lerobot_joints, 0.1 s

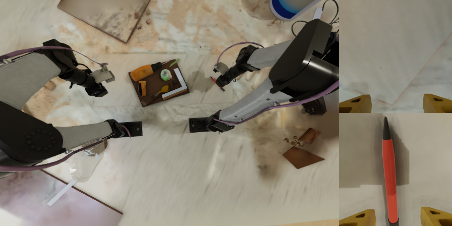R joints -28 117 53 -25 0 -68, 267 -376 42, 0 0 -100, 64 -77 1, 36. L joints 20 89 48 -50 0 79, 224 317 152, 0 0 -100, -86 -51 0, 42. Camera 52 -3 674, 4 -4 -100, -6 -100 4
{"right_j1.pos": -27.8, "right_j2.pos": 117.3, "right_j3.pos": 52.8, "right_j4.pos": -25.2, "right_j5.pos": 0.1, "right_j6.pos": -67.6, "right_grip.pos": 38, "left_j1.pos": 20.1, "left_j2.pos": 88.8, "left_j3.pos": 48.3, "left_j4.pos": -49.6, "left_j5.pos": 0.1, "left_j6.pos": 79.2, "left_grip.pos": 44}

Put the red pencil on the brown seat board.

{"right_j1.pos": -27.8, "right_j2.pos": 120.1, "right_j3.pos": 51.1, "right_j4.pos": -21.1, "right_j5.pos": 0.2, "right_j6.pos": -67.6, "right_grip.pos": 38, "left_j1.pos": 20.1, "left_j2.pos": 88.8, "left_j3.pos": 48.3, "left_j4.pos": -49.6, "left_j5.pos": 0.1, "left_j6.pos": 79.2, "left_grip.pos": 44}
